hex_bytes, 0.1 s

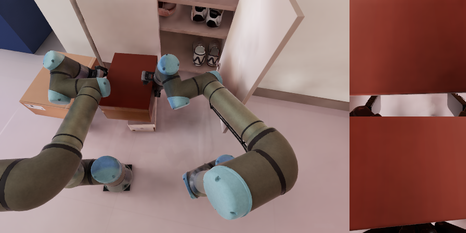R -80 777 584, -23 91 34, 7 -34 94, 0. L -323 789 606, 42 86 28, -7 34 -94, 88. Camera 1041, 2 88 48, 100 -2 0

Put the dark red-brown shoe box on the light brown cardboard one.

88382E77F800800800FFE7E77CC754800800800000
